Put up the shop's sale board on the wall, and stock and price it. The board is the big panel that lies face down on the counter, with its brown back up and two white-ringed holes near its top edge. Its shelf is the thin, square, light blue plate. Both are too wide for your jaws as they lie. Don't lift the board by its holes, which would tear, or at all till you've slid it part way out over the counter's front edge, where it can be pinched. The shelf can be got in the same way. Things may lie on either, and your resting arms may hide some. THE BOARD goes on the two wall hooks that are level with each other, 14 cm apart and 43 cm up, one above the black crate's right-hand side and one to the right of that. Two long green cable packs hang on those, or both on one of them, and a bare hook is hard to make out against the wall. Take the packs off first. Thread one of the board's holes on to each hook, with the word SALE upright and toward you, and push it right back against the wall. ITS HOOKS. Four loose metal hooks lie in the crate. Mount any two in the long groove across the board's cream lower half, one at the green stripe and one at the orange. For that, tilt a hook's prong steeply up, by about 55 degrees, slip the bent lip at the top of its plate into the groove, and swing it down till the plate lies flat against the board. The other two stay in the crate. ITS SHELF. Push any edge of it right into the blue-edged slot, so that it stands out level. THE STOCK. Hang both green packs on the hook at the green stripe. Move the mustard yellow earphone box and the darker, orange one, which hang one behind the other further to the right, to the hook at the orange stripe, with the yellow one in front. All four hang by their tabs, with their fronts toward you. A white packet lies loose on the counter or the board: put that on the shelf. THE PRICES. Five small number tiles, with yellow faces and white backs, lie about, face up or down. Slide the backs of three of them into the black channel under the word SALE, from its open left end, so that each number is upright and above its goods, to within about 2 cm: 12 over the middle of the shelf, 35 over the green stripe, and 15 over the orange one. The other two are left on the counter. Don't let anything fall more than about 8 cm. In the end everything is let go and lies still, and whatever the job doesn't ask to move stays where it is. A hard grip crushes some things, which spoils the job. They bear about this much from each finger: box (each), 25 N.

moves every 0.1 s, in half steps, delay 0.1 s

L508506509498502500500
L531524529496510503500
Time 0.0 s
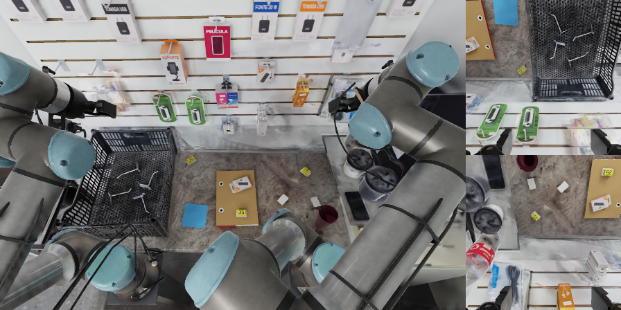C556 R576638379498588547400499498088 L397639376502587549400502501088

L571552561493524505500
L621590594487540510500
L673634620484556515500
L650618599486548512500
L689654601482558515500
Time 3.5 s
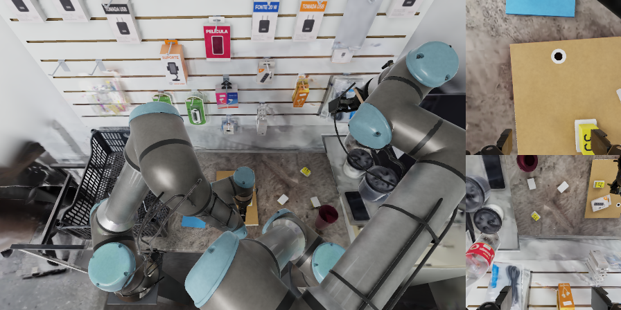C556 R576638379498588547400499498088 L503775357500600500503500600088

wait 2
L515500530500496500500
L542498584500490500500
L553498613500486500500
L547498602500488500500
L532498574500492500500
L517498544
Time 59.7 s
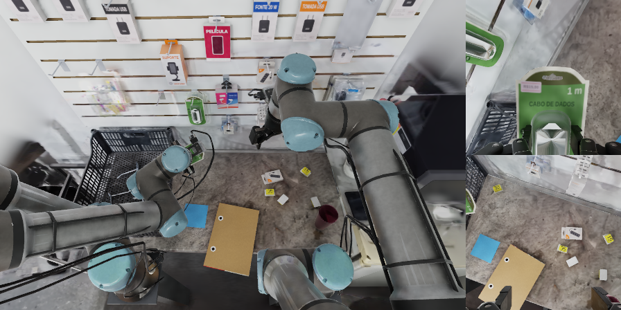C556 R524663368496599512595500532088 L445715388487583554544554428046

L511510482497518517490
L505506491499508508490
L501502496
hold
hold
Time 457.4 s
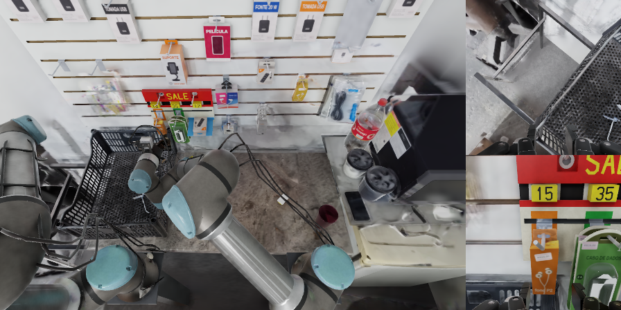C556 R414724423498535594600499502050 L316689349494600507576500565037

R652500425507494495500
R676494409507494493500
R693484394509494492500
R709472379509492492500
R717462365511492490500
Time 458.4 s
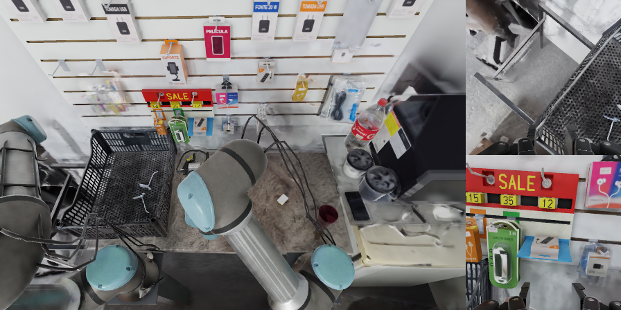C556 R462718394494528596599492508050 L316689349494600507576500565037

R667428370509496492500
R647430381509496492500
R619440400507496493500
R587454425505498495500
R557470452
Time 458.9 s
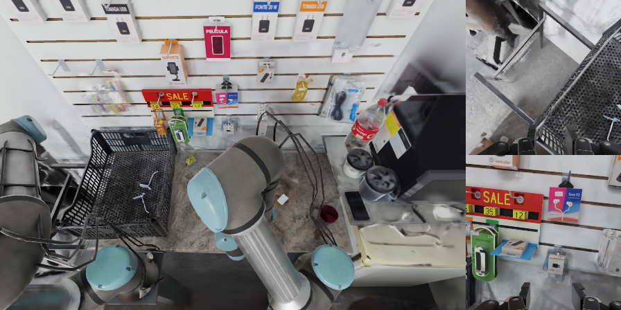C556 R486708376493524597599488510050 L316689349494600507576500565037

R532482473
R518492487
R509496494
R506500497
hold
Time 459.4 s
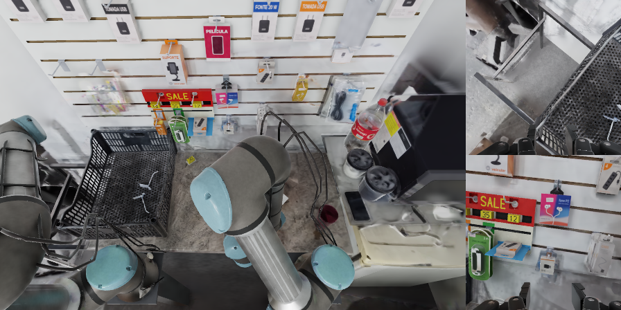C556 R491705371493523597599487510050 L316689349494600507576500565037

hold
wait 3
R499500508
R504498526
R511496553496502499500
R520490588494502501500
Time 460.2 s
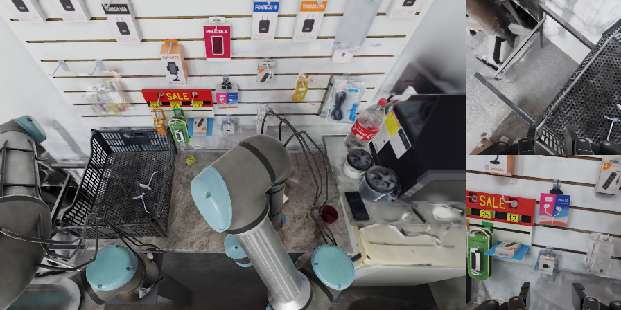C556 R492705372493523597599487510050 L316689349494600507576500565037

R536482622490504502500
R557476653488506504500
R583468677488506504500
R612458693489508506500
R642448698489508508500
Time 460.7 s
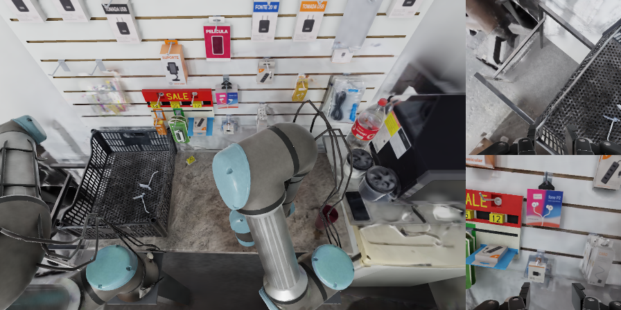C556 R499703393495528596599488509050 L316689349494600507576500565037

R671438693489508510500
R639448644493506507500
R657440631495506509500
R671434616495506509500
R692424609498506511500
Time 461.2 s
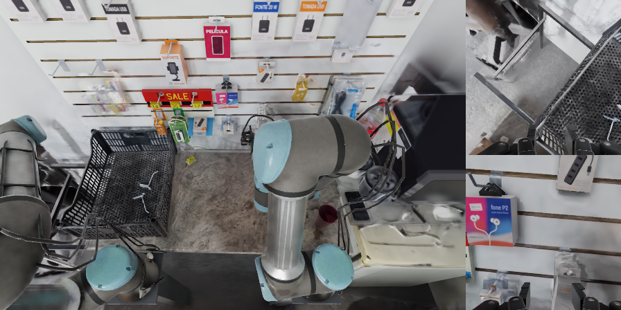C556 R519696416497533594600492506050 L316689349494600507576500565037

R704418597498508511500
R701416577500508512500
R685420555502506510500
R656430537503506508500
R615446522503504506500
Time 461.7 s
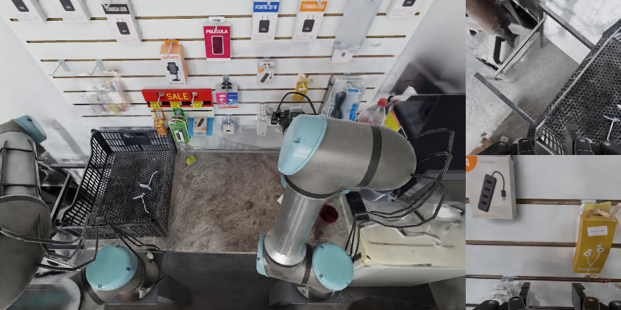C556 R548685430499534594600498502050 L316689349494600507576500565037

R575464512
R543478505
R523486502
R511492502
R504494501
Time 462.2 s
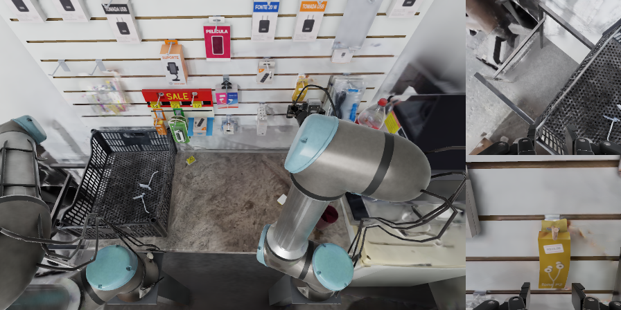C556 R560680432500533594600500501050 L316689349494600507576500565037

R502494502
R500496500
hold
hold
hold
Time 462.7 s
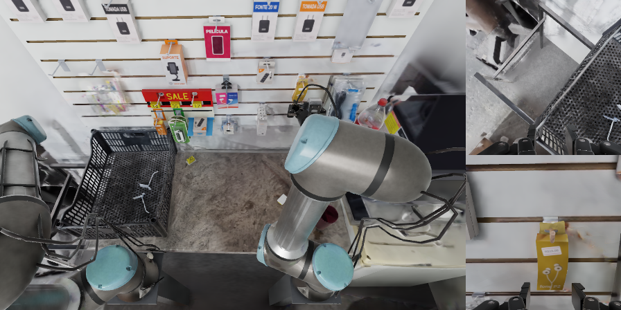C556 R560679432500532595600500500050 L316689349494600507576500565037

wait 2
R500504512500502500512
R502506522500504502512
R502506522500504502512
R503510528500504502512
R503510530500506502500
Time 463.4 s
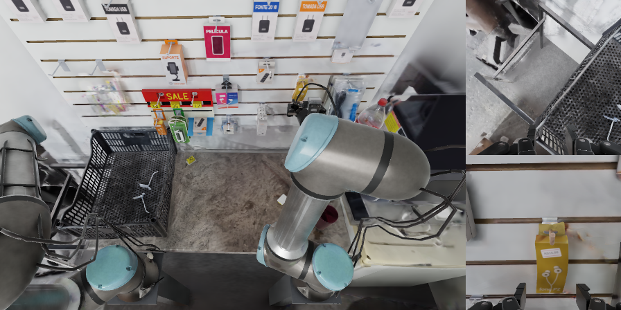C556 R560679434501532595600500499061 L316689349494600507576500565037

R503510530
R501510530502506500500
R501508530
R501508528
R502508526500504502500
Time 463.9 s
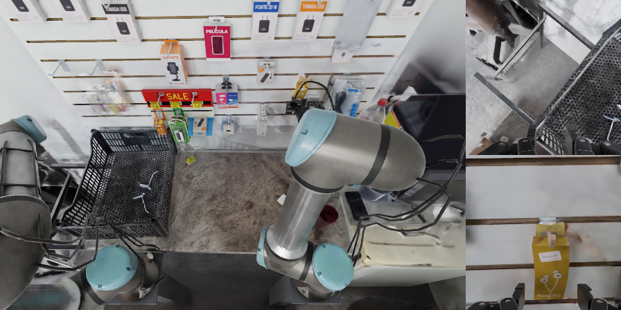C556 R561681438503532595600500497062 L316689349494600507576500565037

R502506524
R502504522
R501504520
R501504518
R501504516
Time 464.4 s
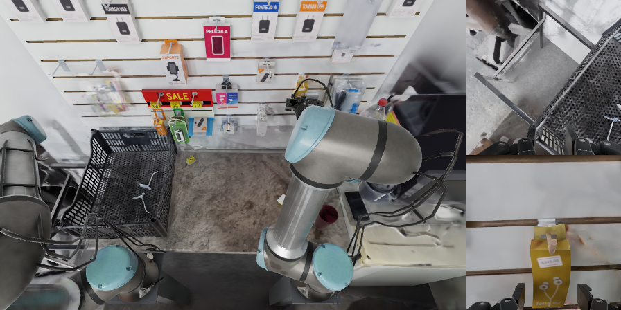C556 R561681442504531595600501495062 L316689349494600507576500565037

R500504514500502500500
R500504514
R500504512
R500502512
R500502510
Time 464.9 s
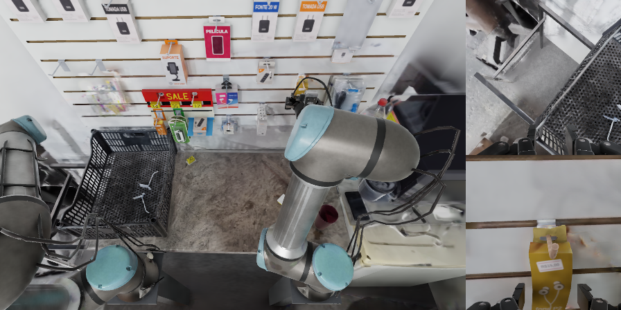C556 R561681444505531595600501494062 L316689349494600507576500565037

R500502510
R499502508
R501502508
R501502508
R501502508
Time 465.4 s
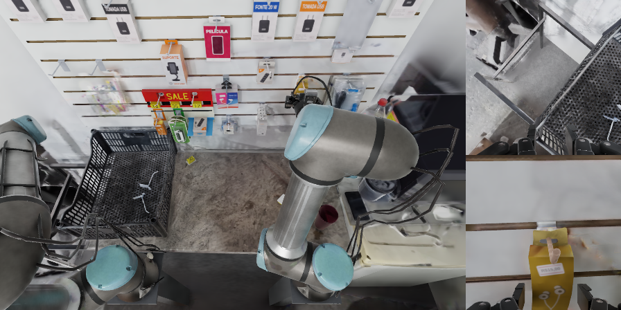C556 R561681445505531595600501494062 L316689349494600507576500565037

R500502510
R500502510
R500502510
R499502508
R501502506500500500478
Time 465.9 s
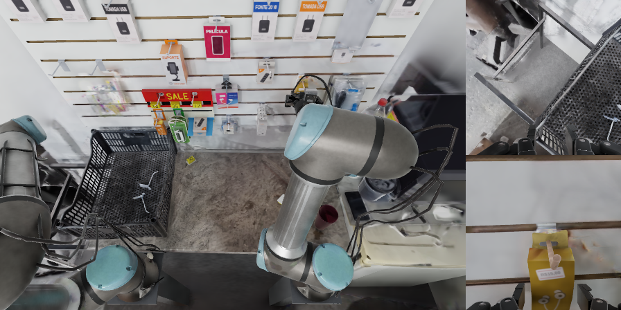C556 R561681447505531595600501494062 L316689349494600507576500565037

R501504504500500500478
R500504502500500500478
hold
R500502500500500500491
hold
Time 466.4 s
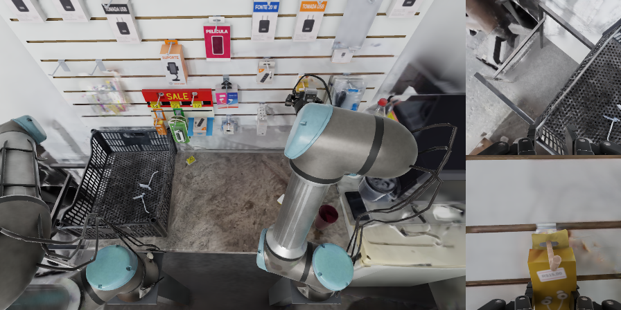C556 R561681447505531595600501494040 L316689349494600507576500565037

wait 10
R498496500
R496494499
R494494487499496504500
R492494475499490506500
R493496469499488508500
R498496462489488508500
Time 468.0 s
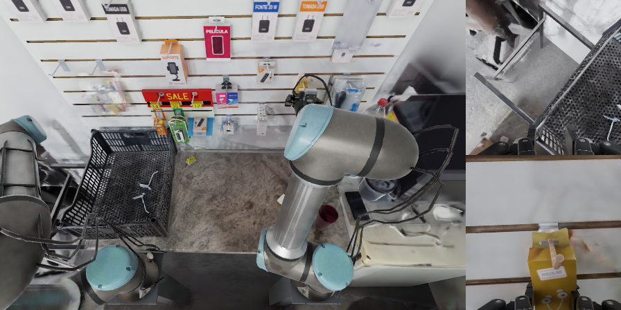C556 R560681446503532595600502496040 L316689349494600507576500565037

R499498458479488505500
R500498464476490504500
R500498462468492501500
R501496457464494500500
R500496464467496499500
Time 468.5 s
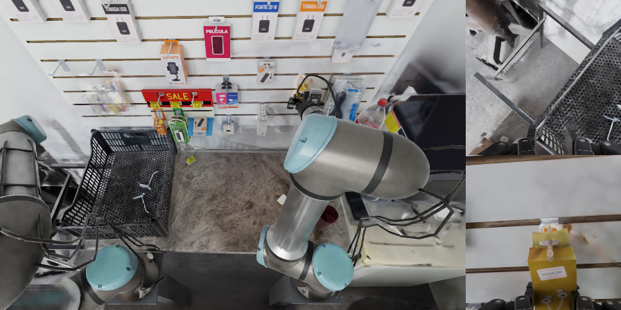C556 R560680440497541591600505501040 L316689349494600507576500565037

R501496459465498500500
R501494459464500500500
R502494465467500499500
R502492463465500500500
R501490459464500500500
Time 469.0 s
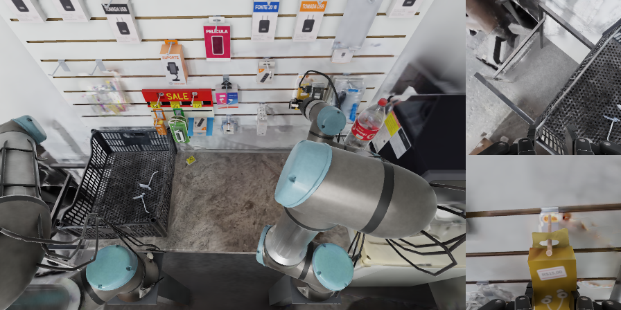C556 R560680434496558581600505501040 L316689349494600507576500565037

R500490465467500499500
R500490465469500499500
R499490466469500499500
R499486468471500499500
R499482470469500499500
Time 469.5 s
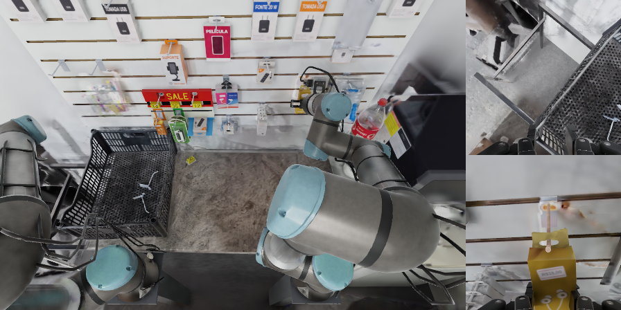C556 R560679428496571570600505500040 L316689349494600507576500565037

R499478470469500499500
R499474468470500501500
R499470468474500500500
R499468466476500500500
R499470470484498499500
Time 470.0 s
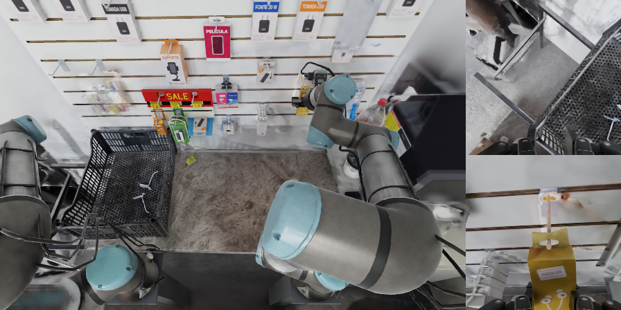C556 R560676423496581558600505499040 L316689349494600507576500565037

R499470472490498500500
R498472476494498499500
R500474478
R500474478
R501476480
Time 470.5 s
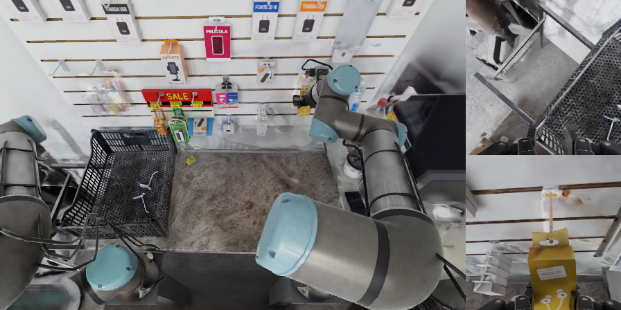C556 R560672419496584554600505500040 L316689349494600507576500565037

R501476480
R501476480
R501480484
R500484490
R501490496
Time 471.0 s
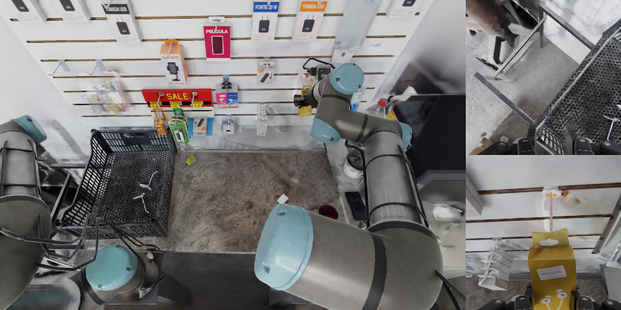C556 R560669416496584554600505500040 L316689349494600507576500565037

R502494498
R502496500
R502496502
hold
hold
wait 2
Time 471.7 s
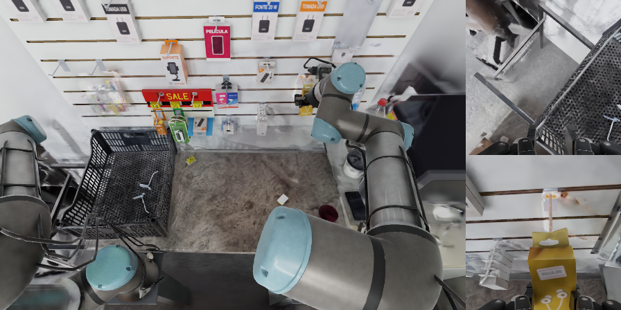C556 R560668416496584554600505500040 L316689349494600507576500565037

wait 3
R488504498
R459508497499496496500
R415514489501492494500
R365522479502488488500
R318528465506482485500
R283530446509478482500
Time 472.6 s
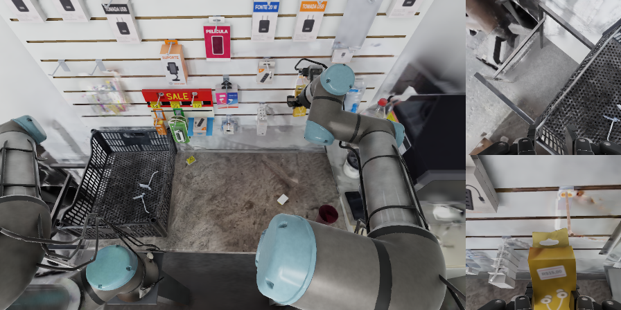C556 R551669415497584554600502503040 L316689349494600507576500565037

R261528427511476482500
R312520437510482486500
R313516423512482488500
R320512414515482490500
R325510405517482491500
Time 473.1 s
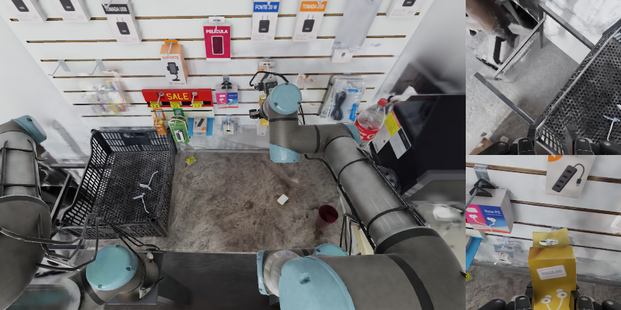C556 R518673405498581559599493514040 L316689349494600507576500565037

R343506406517484493500
R378504423513486496500
R420502444510490496500
R454502465506494499500
R477502481
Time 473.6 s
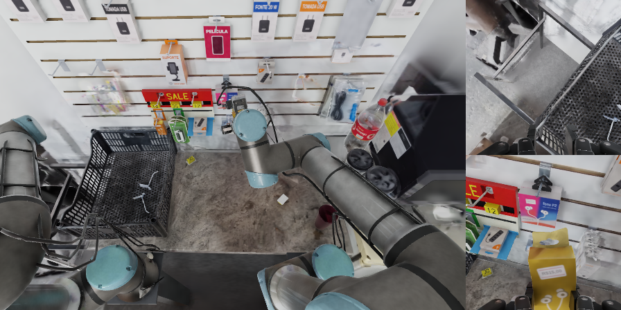C556 R499673394496577564597489520040 L316689349494600507576500565037

R488502490
R495502495
R497502496
hold
hold
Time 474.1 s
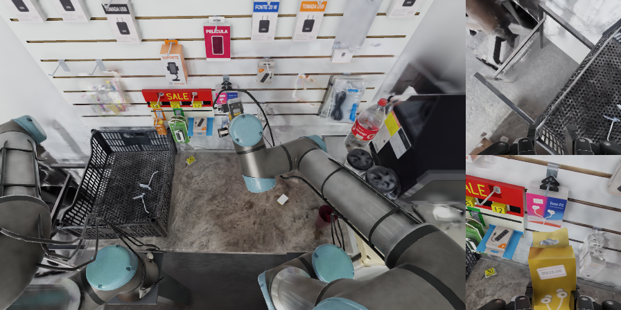C556 R497674393495576565597489521040 L316689349494600507576500565037

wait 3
R493500505
R472502517498502502500
R439506536495506505500
R398516557493508507500
R352532573489512510500
R307554582488514512500
R266578583488516514500
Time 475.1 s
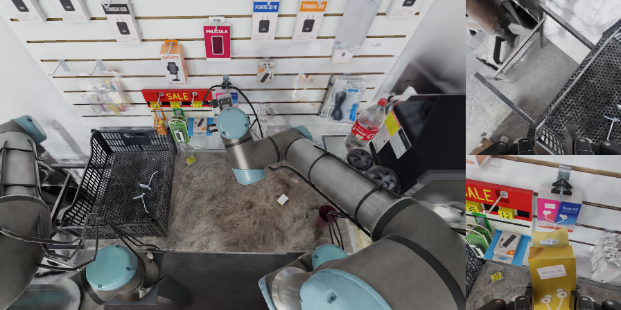C556 R484676400495578562598493517040 L316689349494600507576500565037

R307570562492514511500
R283592551492514511500
R265616536492516511500
R310596525493512509500
R287620510493514507500
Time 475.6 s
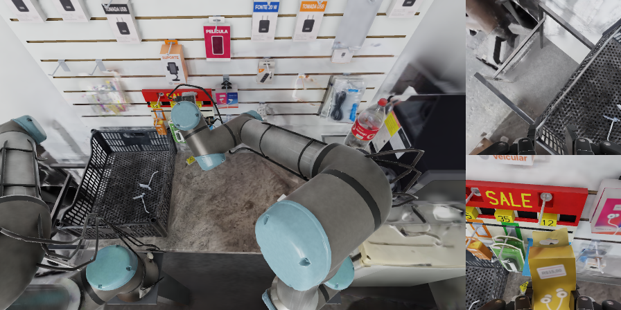C556 R451689409494581559600500510040 L316689349494600507576500565037

R280638493493514507500
R324614490495512505500
R318628477495512507500
R329630469497510507500
R342626463497510505500
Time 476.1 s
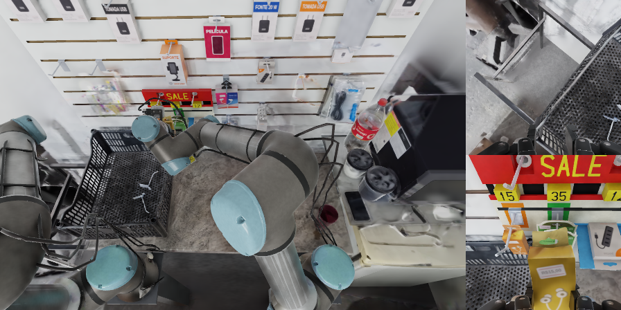C556 R425705408495582557600503504040 L316689349494600507576500565037

R373606466499508504500
R415574473
R449546484
R474526492
R487514496
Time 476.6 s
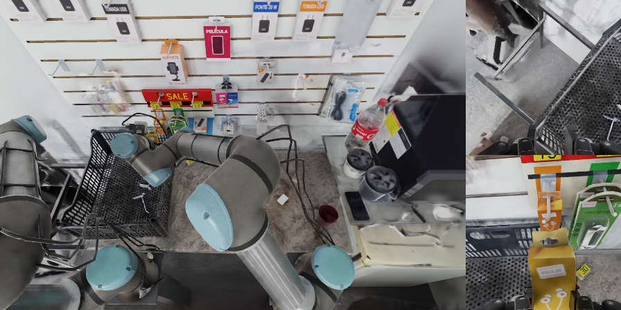C556 R408719404496583556600505500040 L316689349494600507576500565037

R494506499
R496504501
hold
hold
hold
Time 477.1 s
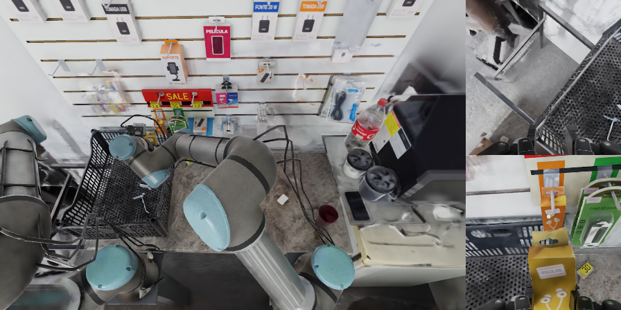C556 R407720404496583556600505500040 L316689349494600507576500565037

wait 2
R500494510
R499490518
R499486529502500498500
R500484535
R500490536
R502496538
R503500528
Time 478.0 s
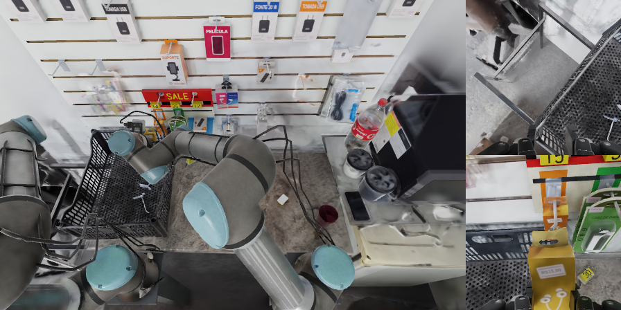C556 R406718407496582557600505500040 L316689349494600507576500565037

R503502520
R505506517
R505512517
R508518523504500499500
R509524529508500501500
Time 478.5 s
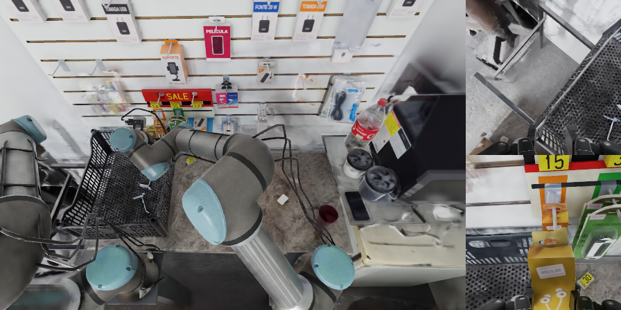C556 R407719411497582557600504500040 L316689349494600507576500565037

R509528533510500500500
R510524527510500500500
R510526525514500500500
R508524527518500499500
R508524527522500500500
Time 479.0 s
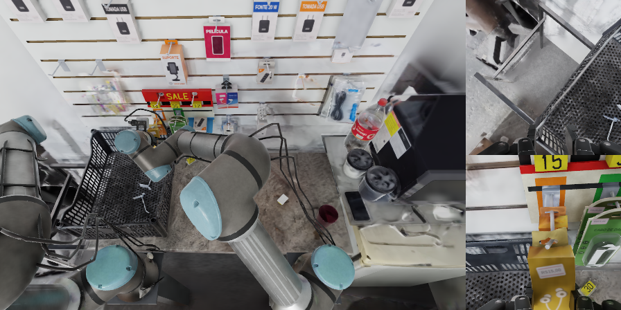C556 R408722415496579561600505500040 L316689349494600507576500565037

R508524527526500500500
R506520527528500499500
R504516528528500499500
R502512522524500500500
R501508520524500500500
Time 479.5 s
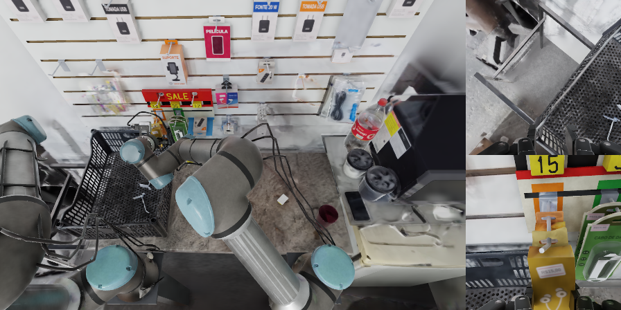C556 R409726421496569572600505501040 L316689349494600507576500565037

R501508520524500500500
R499506518524500500500
R499506518522500500500
R499504516522500500500
R499502516522500500500
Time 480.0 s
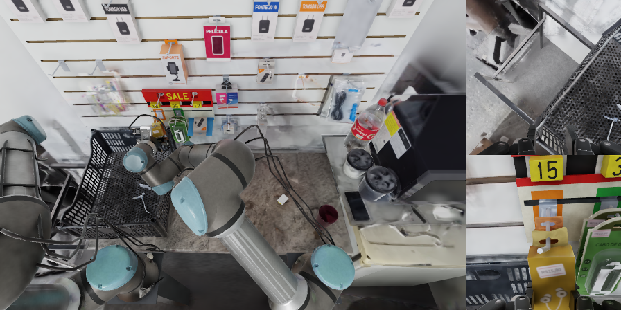C556 R409727424496560580600505501040 L316689349494600507576500565037

R498502514520500499500
R500502514518500499500
R500502512516498499500
R500502510514498500500
R499500508512498500500
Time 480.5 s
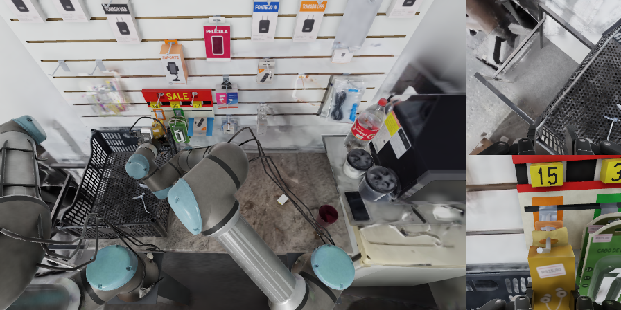C556 R409727426496552585600504502040 L316689349494600507576500565037

R499500506512500500500
R499500506510500500500
R499502504510500500500
R499502504508500501500
R499502504508500501500
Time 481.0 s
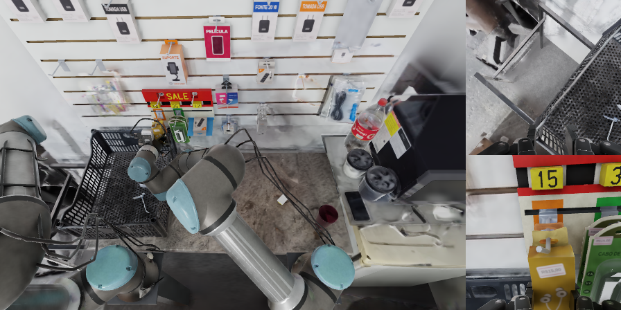C556 R409727428496547588600504502040 L316689349494600507576500565037

R499502504508500501500
R499502506508500501500
R499502506510500500500
R499502506510500498500
R499502506510500498500
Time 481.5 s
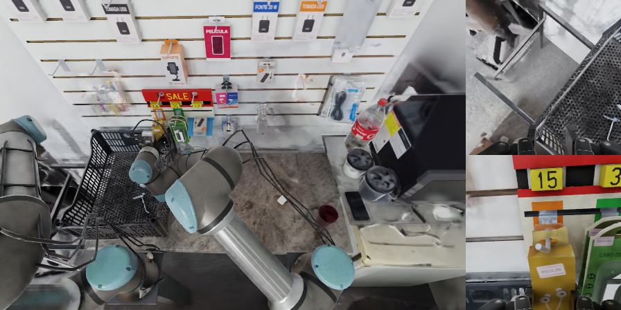C556 R409728429496543590600504503040 L316689349494600507576500565037

R499500504508500499500
R499500504508500501500
hold
hold
hold
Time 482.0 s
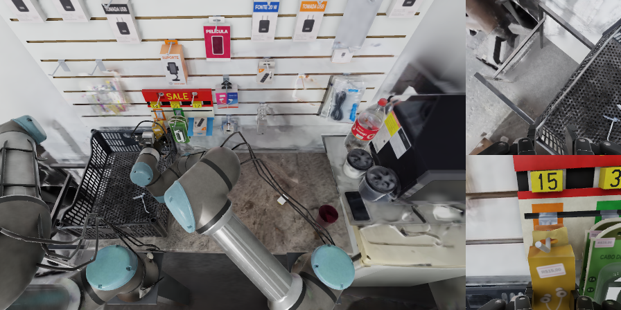C556 R409728430496539592600504503040 L316689349494600507576500565037

hold
hold
hold
hold
hold
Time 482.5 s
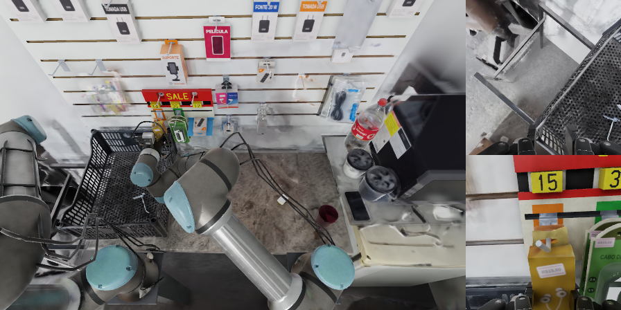C556 R409728430496538592600504503040 L316689349494600507576500565037

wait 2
R500500500500500498514
R500500500500500498514
R500500500500500500514
R500500500500500500514
hold
